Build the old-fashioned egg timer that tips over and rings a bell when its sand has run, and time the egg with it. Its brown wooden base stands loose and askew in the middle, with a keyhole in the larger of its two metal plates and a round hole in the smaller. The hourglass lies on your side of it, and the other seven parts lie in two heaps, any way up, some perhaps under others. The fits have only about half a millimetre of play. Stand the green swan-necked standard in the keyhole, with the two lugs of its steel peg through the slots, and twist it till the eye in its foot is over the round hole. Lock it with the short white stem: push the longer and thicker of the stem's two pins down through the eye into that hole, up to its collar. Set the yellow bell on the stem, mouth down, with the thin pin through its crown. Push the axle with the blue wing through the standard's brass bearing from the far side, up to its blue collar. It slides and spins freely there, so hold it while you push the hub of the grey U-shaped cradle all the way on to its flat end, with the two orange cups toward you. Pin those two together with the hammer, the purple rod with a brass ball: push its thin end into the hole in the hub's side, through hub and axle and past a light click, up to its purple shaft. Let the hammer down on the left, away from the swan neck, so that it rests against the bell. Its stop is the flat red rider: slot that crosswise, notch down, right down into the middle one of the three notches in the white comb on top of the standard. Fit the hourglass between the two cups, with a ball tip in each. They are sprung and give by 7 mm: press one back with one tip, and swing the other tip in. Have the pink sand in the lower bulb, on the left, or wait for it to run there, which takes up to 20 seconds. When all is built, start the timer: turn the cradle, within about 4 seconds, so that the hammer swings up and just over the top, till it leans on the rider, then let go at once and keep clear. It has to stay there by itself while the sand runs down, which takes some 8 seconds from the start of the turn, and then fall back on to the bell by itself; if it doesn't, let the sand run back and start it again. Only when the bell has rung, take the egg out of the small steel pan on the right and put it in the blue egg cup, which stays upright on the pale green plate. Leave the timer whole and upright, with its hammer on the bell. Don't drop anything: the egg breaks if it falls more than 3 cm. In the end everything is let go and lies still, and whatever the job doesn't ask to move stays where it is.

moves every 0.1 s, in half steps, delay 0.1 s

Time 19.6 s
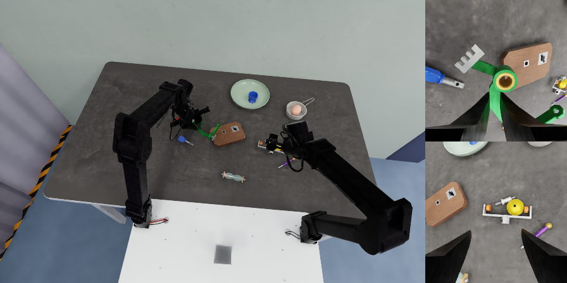C559 R570702367486583555595527484069 L493709391542591502590459514013

L536486488521538484490
L538484487521538484490
L539486489521538484490
L538486487523538483490
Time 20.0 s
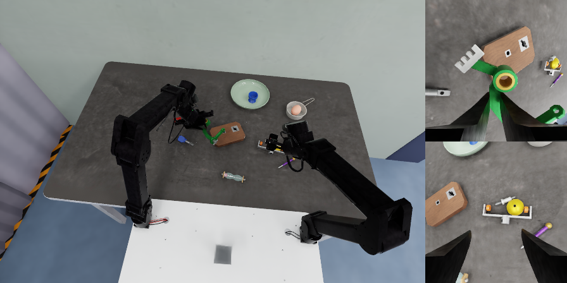C559 R570702367486583555595527484069 L499706389550587502586451488013

L538484487523536483490
L541482488525536482490
L541482488525536482490
L538484487525536482490
